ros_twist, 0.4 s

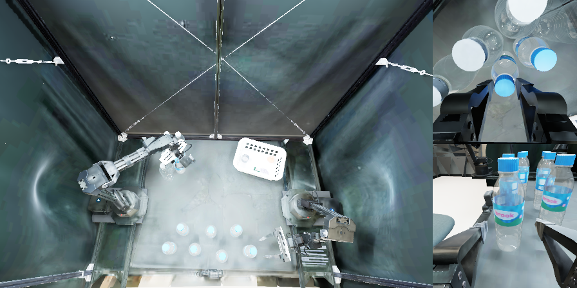R -206 -233 100, -20 98 0, 98 20 1, 62. L 215 209 176, 0 -1 -100, 77 -64 1, 28. Camera -230 13 1252, 45 -1 -90, 1 -100 2

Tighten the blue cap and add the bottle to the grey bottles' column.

right_twist: {linear: {x: -0.013, y: 0.007, z: -0.003}, angular: {x: 0.00, y: 0.01, z: 0.03}}
right_gripper: {position: 0.063}
left_twist: {linear: {x: -0.001, y: 0.000, z: 0.000}, angular: {x: 0.00, y: 0.00, z: 0.00}}
left_gripper: {position: 0.015}
